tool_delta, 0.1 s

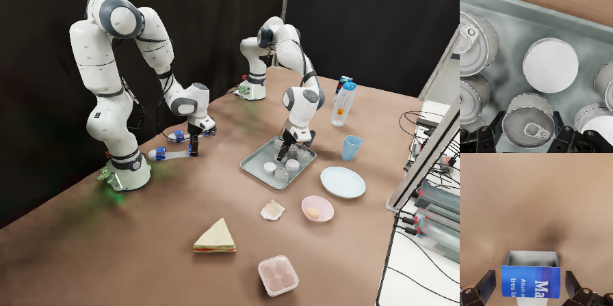R -192 779 970, -21 98 -3, 19 1 -98, 88. L 257 769 915, -18 98 11, -47 2 -88, 64. Camera 801, 0 64 77, 100 0 0

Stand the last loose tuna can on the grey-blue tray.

R506502501499501501499 L506506505499501501460
